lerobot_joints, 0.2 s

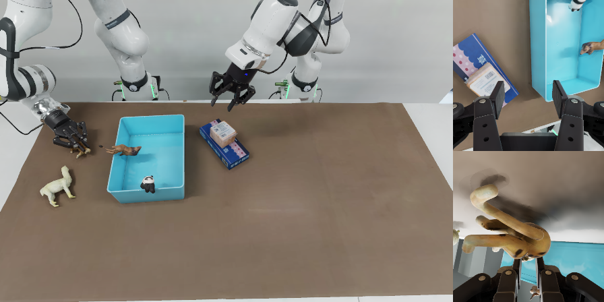R joints -37 8 -9 -148 74 111 20, 416 -527 38, 56 68 -46, -80 59 -10, 18. L joints -20 -10 -22 -122 -26 133 -27, 433 -8 273, 13 -43 -89, 2 -90 44, 56. Camera 1044 -27 873, -59 4 -81, 3 100 3
{"right_j1.pos": -37.0, "right_j2.pos": 7.9, "right_j3.pos": -8.7, "right_j4.pos": -147.7, "right_j5.pos": 74.2, "right_j6.pos": 111.2, "right_j7.pos": 20.4, "right_grip.pos": 21, "left_j1.pos": -20.0, "left_j2.pos": -9.8, "left_j3.pos": -22.3, "left_j4.pos": -122.1, "left_j5.pos": -25.9, "left_j6.pos": 133.4, "left_j7.pos": -27.5, "left_grip.pos": 64}

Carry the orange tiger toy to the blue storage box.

{"right_j1.pos": -37.0, "right_j2.pos": 7.8, "right_j3.pos": -8.7, "right_j4.pos": -147.7, "right_j5.pos": 73.5, "right_j6.pos": 111.3, "right_j7.pos": 20.9, "right_grip.pos": 43, "left_j1.pos": -20.0, "left_j2.pos": -9.8, "left_j3.pos": -22.3, "left_j4.pos": -122.1, "left_j5.pos": -25.9, "left_j6.pos": 133.4, "left_j7.pos": -27.5, "left_grip.pos": 63}
